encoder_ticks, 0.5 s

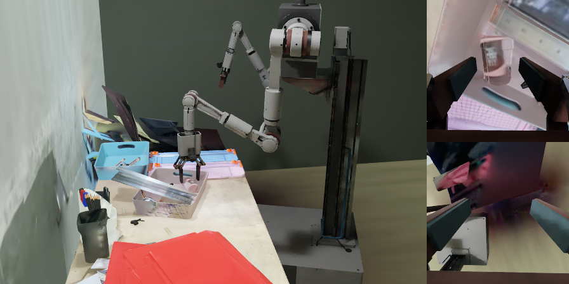R joints 123 -67 -84 -117 29 136 8, 447 -412 227, 25 0 -97, -1 -100 0, 78. L joints -92 -98 92 -117 9 118 -119, 438 417 48, 1 0 -100, 86 52 1, 60. Torso joints 644. Base. Camera 30 2158 857, 17 -92 -34, -98 -18 0
3442,1289,1096,711,2381,3592,2142,78,1004,935,3094,716,2149,3395,694,60,644,0,0,2048

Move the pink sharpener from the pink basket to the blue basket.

3442,1289,1096,711,2381,3592,2142,78,1023,950,3100,735,2130,3360,674,62,644,0,0,2048
